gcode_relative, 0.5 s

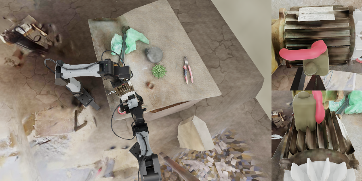R 194 19 143, 36 87 -33, 92 -39 -1, 97. L 212 120 207, 13 -4 -99, -37 -93 -1, 0. Camera 35 -193 1334, 18 17 -97, 69 -72 0

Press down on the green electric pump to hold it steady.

T1 G91 G1 X-5.8 Y-13.7 Z5.4 A0.3 B0.0 C0.0 S98.2
T2 G91 G1 X0.4 Y1.4 Z19.8 A0.2 B0.2 C0.0 S0.0
